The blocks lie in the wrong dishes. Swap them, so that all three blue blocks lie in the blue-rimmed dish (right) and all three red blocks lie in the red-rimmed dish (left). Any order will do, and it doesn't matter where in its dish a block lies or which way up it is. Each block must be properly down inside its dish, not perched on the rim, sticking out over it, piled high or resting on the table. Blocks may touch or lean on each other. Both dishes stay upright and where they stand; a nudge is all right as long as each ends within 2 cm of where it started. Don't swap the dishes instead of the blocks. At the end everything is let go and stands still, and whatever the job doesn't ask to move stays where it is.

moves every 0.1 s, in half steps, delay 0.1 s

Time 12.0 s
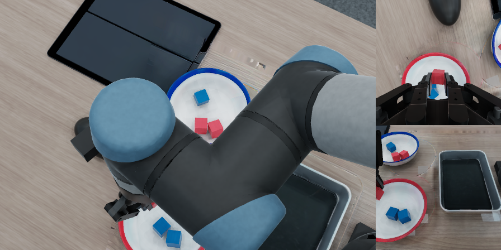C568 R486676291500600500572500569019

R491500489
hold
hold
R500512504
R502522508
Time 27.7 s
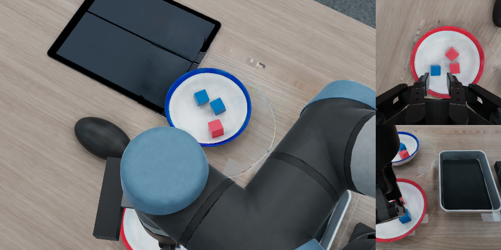C568 R494676280501600500511500599029

R498496501
R498496501
hold
hold
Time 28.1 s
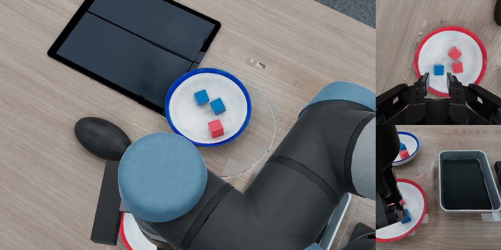C568 R494676279501600500513500599029

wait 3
R498512501500498500500
R498526501500494500500
R500542500
R502546499
R502542499
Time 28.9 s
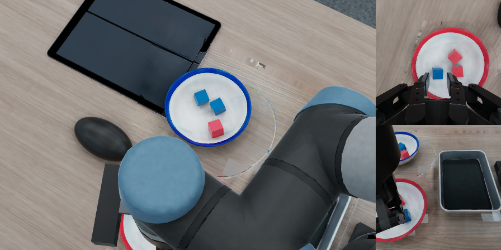C568 R493680279500600500510500599029

R502536499
R503524498
R503518498
R503508498
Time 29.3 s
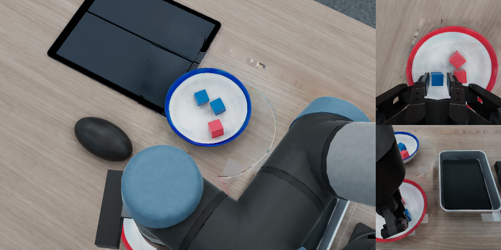C568 R493685279500600500510500599029

R503504498
R503498498500498500471
R503494498500498500471
R503496498500500500473
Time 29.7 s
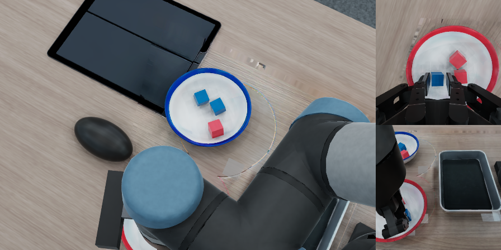C568 R493686279500600500510500600023

R503498498499500498481
R502502499500500500481
R502502499500500500481
hold
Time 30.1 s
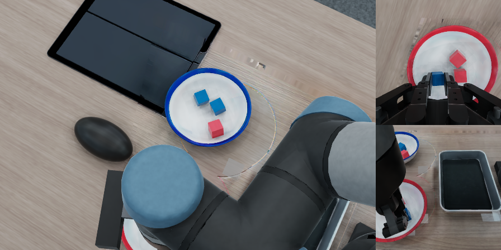C568 R493685279500600500510500600019

R502490499
R502478499
R501460506500504500490
R502452512500506500490
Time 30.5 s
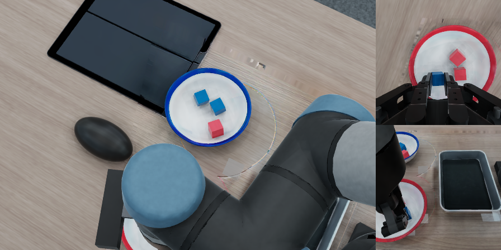C568 R494683279500600500510500600019

R507458544500526500490
R511472572500542500490
R518488609500568500490
R520494626501578502490
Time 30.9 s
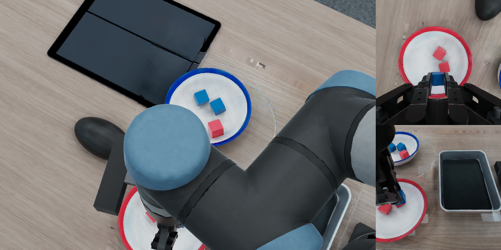C568 R495676288501600500528500596019

R525500642500588500490
R524500645500588500490
R524500636500584500490
R522500625501578502490
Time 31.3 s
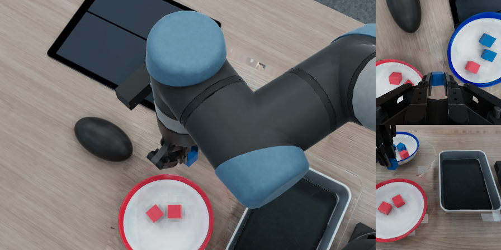C568 R499676313501600500573500568019

R515500592500556500490
R511500569500540500490
R504500532500518500490
R503502514500508500490
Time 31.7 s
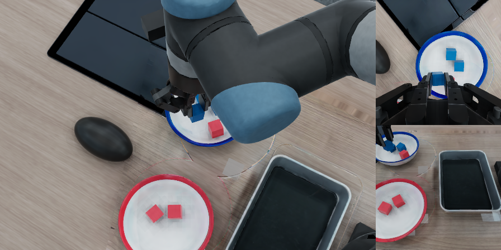C568 R502676329500600499592500540019

hold
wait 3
R498510501
R497522499
R496534497
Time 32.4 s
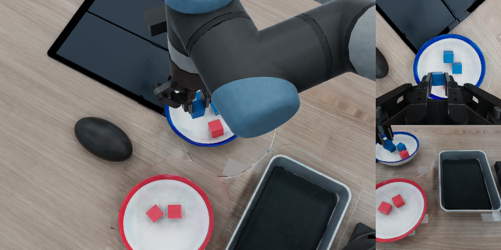C568 R502677330500600499593500538019

R498540497
R500536496
R501530497
R501518497
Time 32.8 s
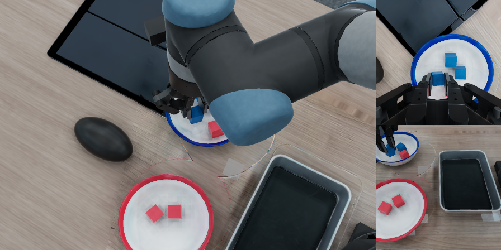C568 R502683330500600500593500538019

R501512497
R502506495500500500514
R502506495500500500514
R502504495500500500514
